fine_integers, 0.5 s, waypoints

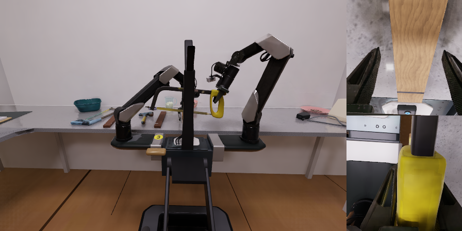R 95 -164 194, -2 44 -90, 100 3 -1, 25. L 255 -7 27, -8 0 -100, -1 -100 0, 67. Camera -787 40 389, 95 3 -31, 4 -100 0
9545,-16449,19388,-19293,-19872,-4418,2505,25461,-723,2676,-31360,178,1329,6696

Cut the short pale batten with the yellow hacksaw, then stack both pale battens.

9547,-16451,19386,-19297,-19875,-4418,1434,25711,5507,6051,-31383,-305,1317,7030
